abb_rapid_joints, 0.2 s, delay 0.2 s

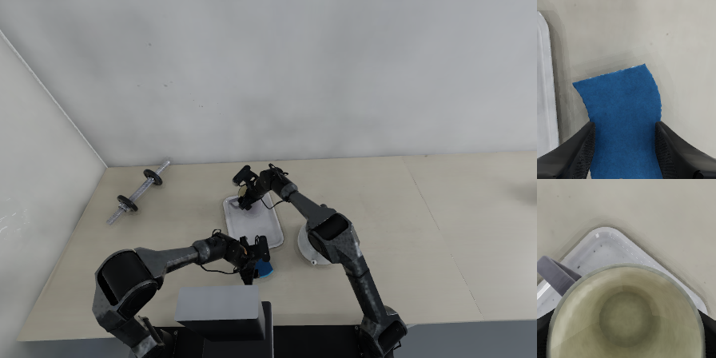R joints 33 135 -117 15 48 -28, 470 54 91, 29 40 -87, 81 -59 0, 88. L joints -47 100 -49 -18 29 51, 211 32 46, 6 -30 -95, -99 -15 -2, 49. Camera -83 -31 887, 62 1 -78, -2 -100 -3
T_ROB_R: MoveAbsJ [33.0,135.0,-117.3,15.2,48.2,-28.0], vmax, fine, tool0;
T_ROB_R: g_MoveTo 87.8;
T_ROB_L: MoveAbsJ [-46.8,100.5,-49.4,-18.4,28.9,50.8], vmax, fine, tool0;
T_ROB_L: g_MoveTo 48.8;

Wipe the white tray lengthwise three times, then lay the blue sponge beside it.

T_ROB_R: MoveAbsJ [33.4,136.2,-114.8,16.3,44.7,-29.4], vmax, fine, tool0;
T_ROB_R: g_MoveTo 45.9;
T_ROB_L: MoveAbsJ [-46.6,103.1,-48.1,-21.4,25.4,54.3], vmax, fine, tool0;
T_ROB_L: g_MoveTo 47.8;
